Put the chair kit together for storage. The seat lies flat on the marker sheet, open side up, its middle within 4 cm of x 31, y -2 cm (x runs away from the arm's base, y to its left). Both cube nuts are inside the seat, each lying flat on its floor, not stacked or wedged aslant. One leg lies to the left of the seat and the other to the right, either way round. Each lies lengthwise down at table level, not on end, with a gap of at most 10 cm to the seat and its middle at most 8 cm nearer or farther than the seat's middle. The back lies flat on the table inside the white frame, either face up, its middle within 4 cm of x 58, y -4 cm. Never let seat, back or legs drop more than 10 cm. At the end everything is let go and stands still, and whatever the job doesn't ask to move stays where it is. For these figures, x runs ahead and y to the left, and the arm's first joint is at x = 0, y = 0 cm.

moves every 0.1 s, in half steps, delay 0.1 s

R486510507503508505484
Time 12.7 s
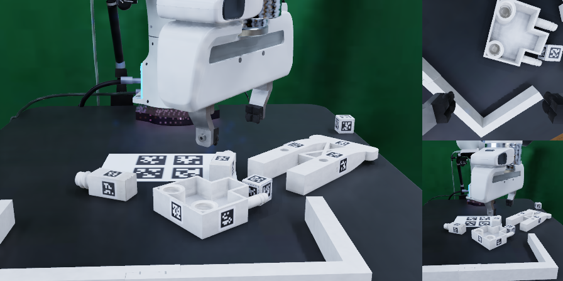C517 R505537379498600506557496582080e486412466

R473520514505514510484
R446550527512530520492
R423574542518542528500
R424584546518542528500
R435582542516536527500
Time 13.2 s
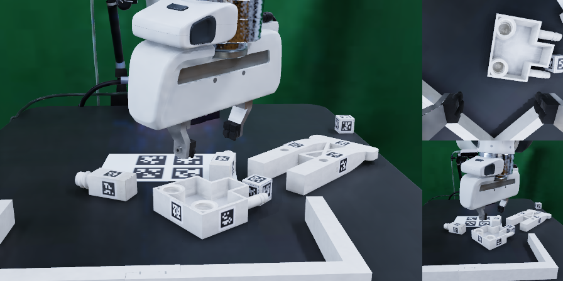C517 R498543382492599511568497573065e486414464

R463554529512522520500
R481526516507512514500
R496502505504506508500
R498490499502504507500
R498488499500502506500
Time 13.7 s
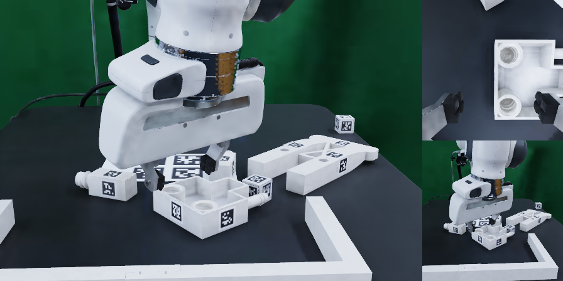C517 R491553387487597518577498564065e487419459

R497490500502502507500
R499492502500500506500
R499492502
R500494503
R497496503
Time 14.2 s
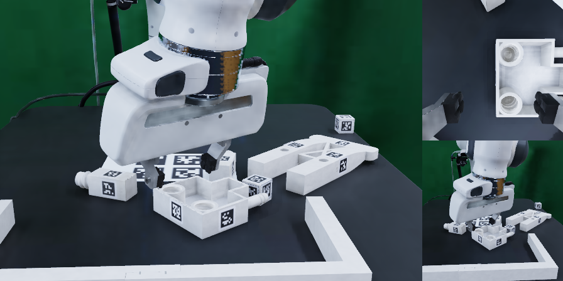C517 R492553386485597519577500564065e488418459

R497496503
R497496503
R499498504
R500498503
R499500504
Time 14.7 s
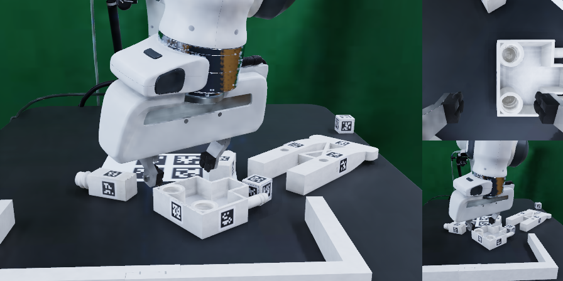C517 R491552386484597519577500564065e488418459

R500500506
R500500506
R500500506
R497518503
R495534503
R492556504
R489578504
R489584501
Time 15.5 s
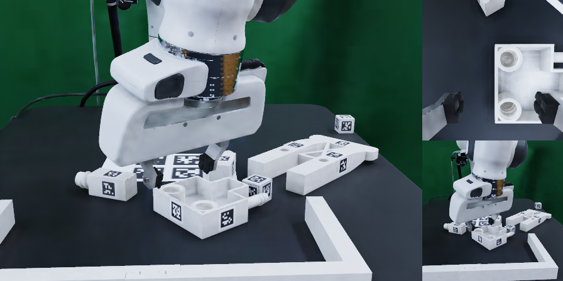C517 R491554388484597520577500564065e488419459

R490582499
R494560495
R498538490
R499522486
R499514483
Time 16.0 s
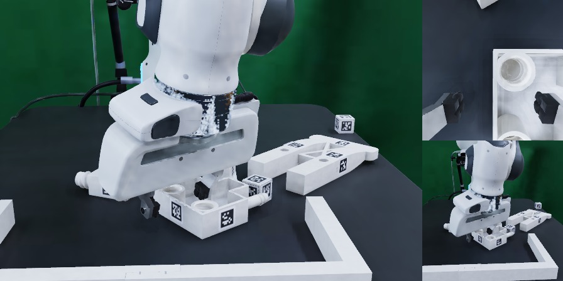C517 R489563390484597520577499564065e489424455

R499514486497502500460
R498514487498502499460
R498512490500500500460
R498510493500500500469
R500504497500500500482
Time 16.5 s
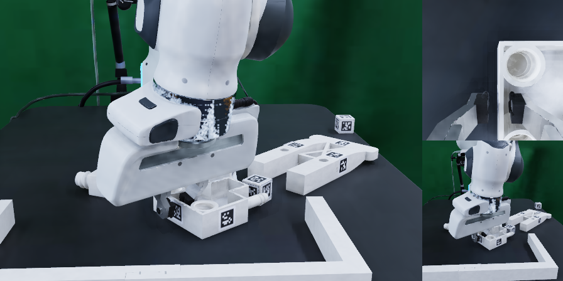C517 R489565389484597519577500564011e489425454

hold
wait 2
R500474506
R501448511
R499412517500502500497
R496380523501504498497
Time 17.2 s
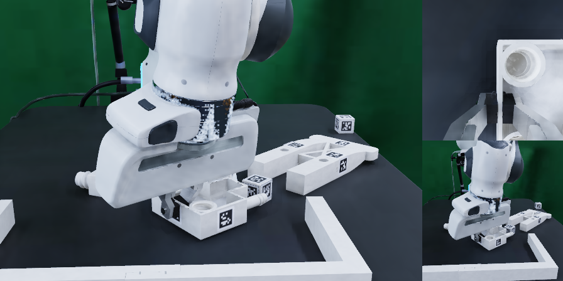C517 R489564388484597518577501564003e488424454

R481376563503518500497
R467388601503532500497
R453420649503550497497
R443448682504560495497
R440466698502566494497
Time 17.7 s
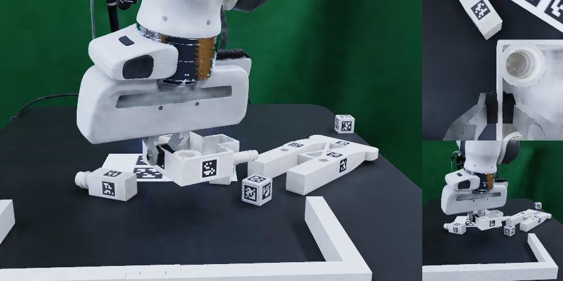C517 R484550396485597521586502551003e485413465

R440472701500568494497
R445480692497566495497
R450484683495564493497
R468516643494550495497
R482548605494536495497
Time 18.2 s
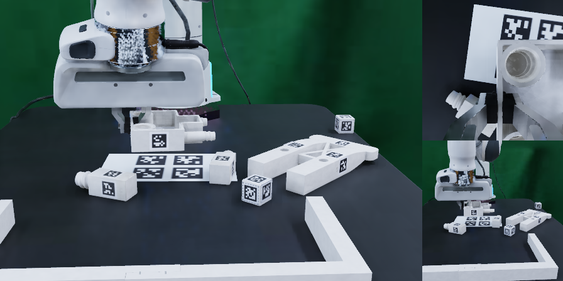C517 R471550427494596526599502514003e480405477

R497562563495522496497
R504568535498512496497
R507550516500508497497
R508530509
R506508502
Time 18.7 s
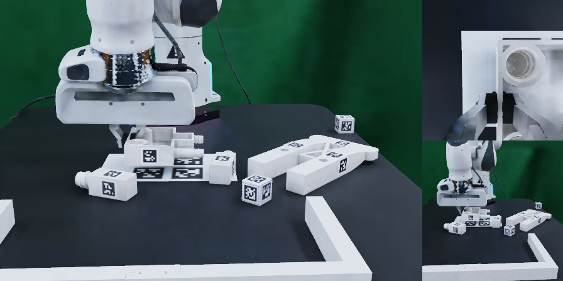C517 R468560437498597525600502503003e479407473

R507494498
R507488498
R506490500
R503490503
R502490504
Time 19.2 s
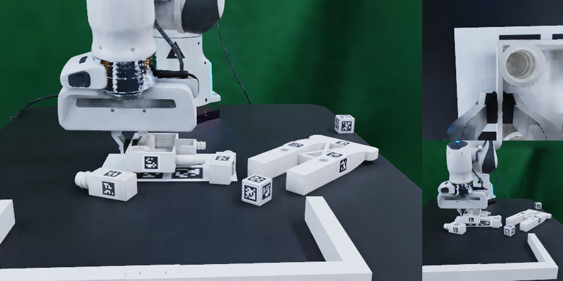C517 R469562437499597524600501500003e479409471

R499490504
R500492506
R501494508
R502496510
R502498510
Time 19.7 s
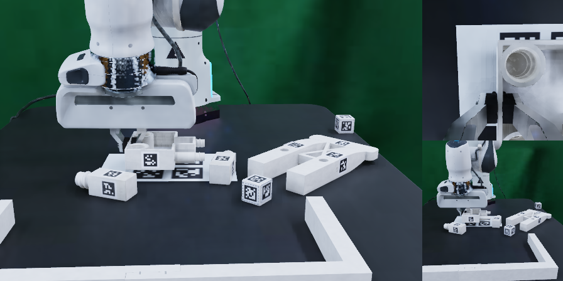C517 R469561436500597523600500501003e479408472

R502498507
R502500504
hold
hold
hold
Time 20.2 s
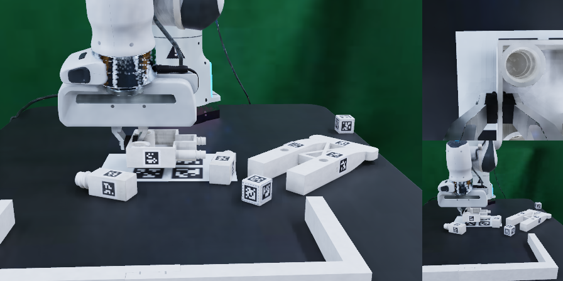C517 R469561438500597524600500501003e479408472

hold
R498506499
R498512499
R498518499
R498522499
R498526499
R498530499
R497532497
R495532496
R495530493499500502514
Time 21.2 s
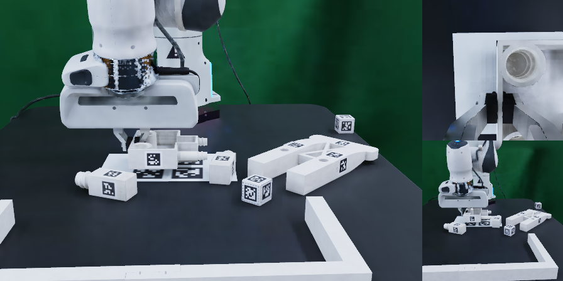C517 R470561438500597525600500501003e479408472

R494526492499500502514
R495524490499500502510
R496524489
R496524489
R495522490
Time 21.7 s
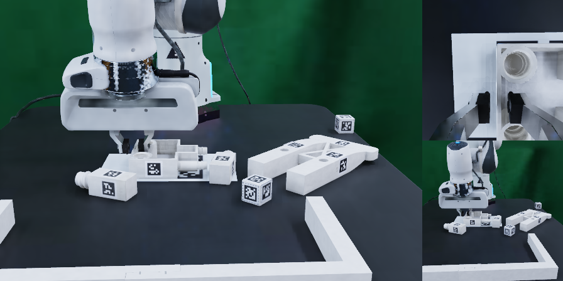C517 R470562439500597525600500501016e479409471

R496490492
R499456492
R511416481497504500500
R522384474497508500500
R571380463492526501534
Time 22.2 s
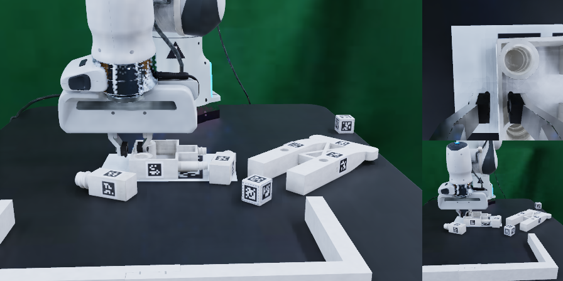C517 R470561436500597524600500501016e479409471

R617390457487544502534
R659418470483558504520
R683446487482564506500
R686474516484566507500
R680492532482568509500
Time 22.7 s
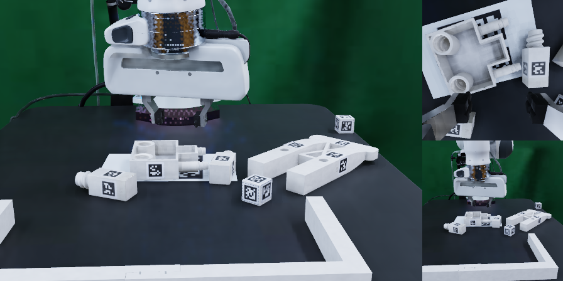C517 R492547426504599514596500472050e485402483

R665510550482566509500
R653524558484564510500
R618532555487552510500
R591534548489540509500
R546524529494526508500
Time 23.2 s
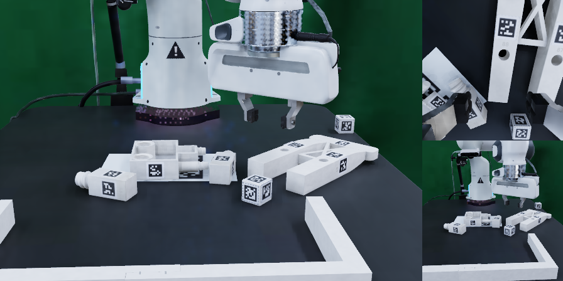C517 R524550434503600503578499437050e497403484

R515512513495514506500
R497500500497506503500
R493492496
R495490496
R497490497
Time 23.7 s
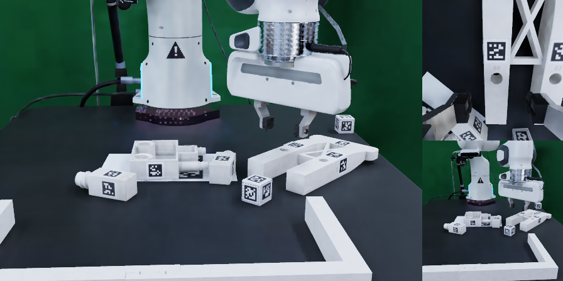C517 R528554437501600501573500432050e503405482

R498490499
R500490500
R503490503
R503492503
R503492505
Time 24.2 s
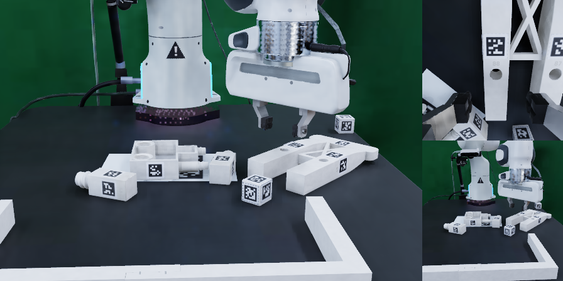C517 R527553436500600500573500431050e502405482

R500494506
R499498507
R496500507
R496500507
R495500506
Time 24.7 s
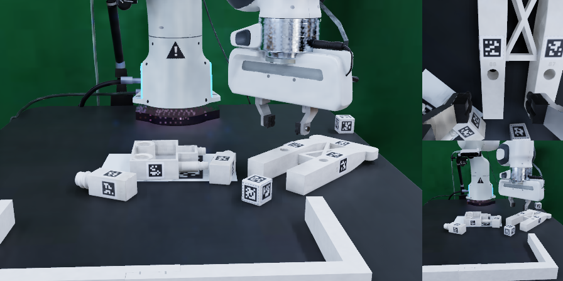C517 R528553436501600500573499431050e502405483

R496500505
R497500503
hold
hold
hold
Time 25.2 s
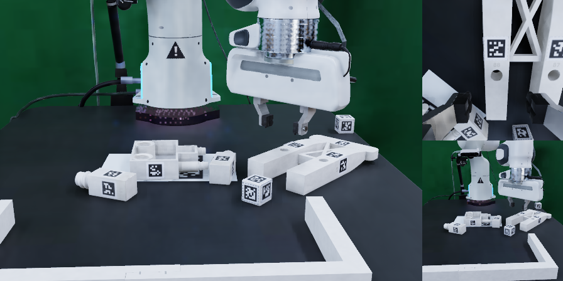C517 R527553436500600500573500431050e502405483

hold
R503518497
R504536495
R504562495
R504588493
R505594491
R506594490
R509574484
R510552482
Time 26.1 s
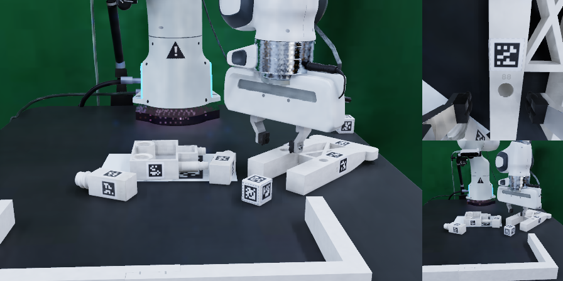C517 R526561438499600500573501432050e507410476

R511534483500502497460
R511524483500502497460
R510520485500502497464
R509520489500502497470
R508520488498500499470
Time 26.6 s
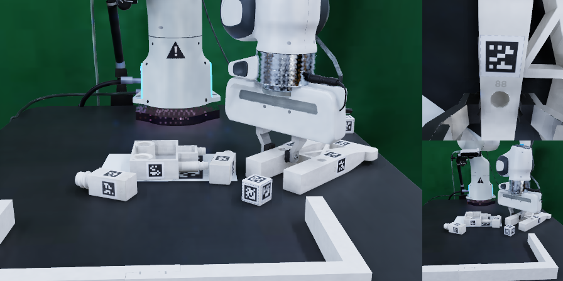C517 R527564437499600501573501431031e509413473

R505520491498498499470
R498494499
R495468506
R492434501500500500490
R488400498
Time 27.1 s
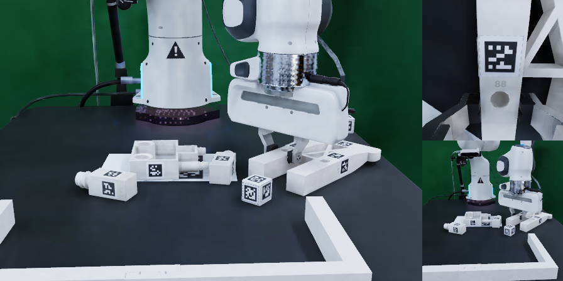C517 R528564436500600500572500431030e508412473

R465390470502512501490
R442390448500520500490
R410418424500534500490
R390448407500542500490
R379472392503546500490
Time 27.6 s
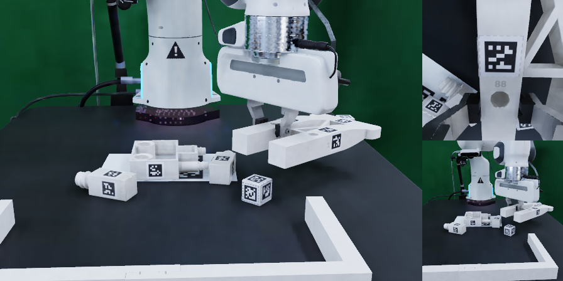C517 R520550426500600499563499422030e500405481

R377486383503548500490
R379494377503546500490
R381500374503546500490
R384504371504546501490
R384506371504546501490
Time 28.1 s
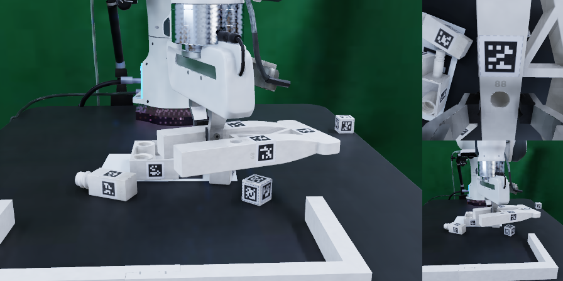C517 R497547405501600499535499406030e493407475

R388514372504546501490
R393522378504546501490
R421556407503536503490
R449586433503526503490
R477596462503514503490
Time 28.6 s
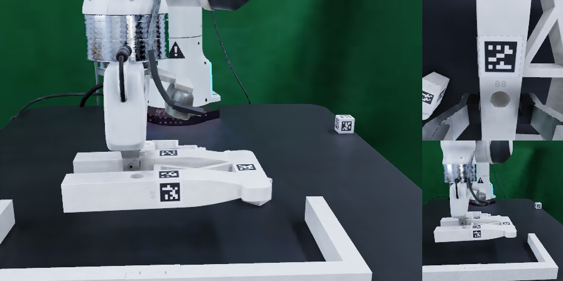C517 R476550384501600499509499400030e490415463

R495592478503508503490
R503560484
R500528487
R498502487
R498490490
